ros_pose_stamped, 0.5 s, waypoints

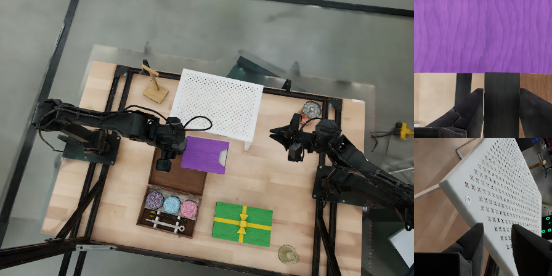R 116 -188 205, 18 91 -37, 54 22 81, 17. L 12 133 167, -1 -41 -91, -100 2 0, 20. Camera -198 -5 1147, 27 4 -96, 16 -99 0
right_pose: {position: {x: 0.1164, y: -0.1885, z: 0.2052}, orientation: {x: -0.283, y: -0.777, z: -0.555, w: 0.089}}
right_gripper: {position: 0.0169}
left_pose: {position: {x: 0.0122, y: 0.1330, z: 0.1671}, orientation: {x: 0.686, y: -0.697, z: 0.147, w: 0.150}}
left_gripper: {position: 0.0199}

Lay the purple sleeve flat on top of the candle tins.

right_pose: {position: {x: 0.0754, y: -0.2073, z: 0.2122}, orientation: {x: -0.443, y: -0.774, z: -0.436, w: 0.122}}
right_gripper: {position: 0.0174}
left_pose: {position: {x: -0.0939, y: 0.1770, z: 0.1242}, orientation: {x: 0.677, y: -0.706, z: 0.143, w: 0.150}}
left_gripper: {position: 0.0000}
